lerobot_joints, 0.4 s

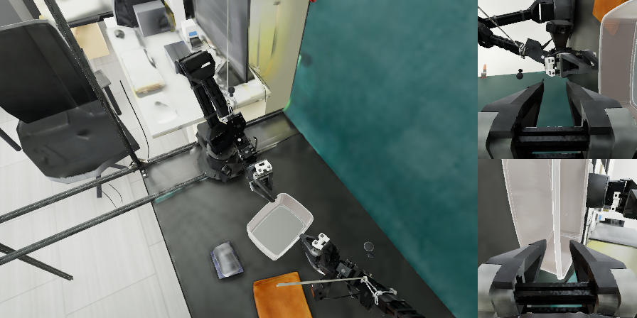R joints -25 18 40 -57 -46 -62, 77 2 79, -26 89 -38, -11 36 93, 24. L joints 16 -30 74 30 -37 69, 27 143 190, -2 -99 -17, -1 17 -99, 24. Camera -240 -164 951, 26 52 -82, 89 -45 0
{"right_j1.pos": -24.5, "right_j2.pos": 17.7, "right_j3.pos": 40.3, "right_j4.pos": -57.3, "right_j5.pos": -46.1, "right_j6.pos": -62.2, "right_grip.pos": 38, "left_j1.pos": 16.0, "left_j2.pos": -29.8, "left_j3.pos": 74.0, "left_j4.pos": 29.7, "left_j5.pos": -36.7, "left_j6.pos": 68.9, "left_grip.pos": 39}

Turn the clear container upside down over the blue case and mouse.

{"right_j1.pos": -22.7, "right_j2.pos": 19.7, "right_j3.pos": 38.4, "right_j4.pos": -55.9, "right_j5.pos": -45.5, "right_j6.pos": -63.2, "right_grip.pos": 38, "left_j1.pos": 16.0, "left_j2.pos": -29.7, "left_j3.pos": 73.8, "left_j4.pos": 29.8, "left_j5.pos": -36.6, "left_j6.pos": 68.7, "left_grip.pos": 37}
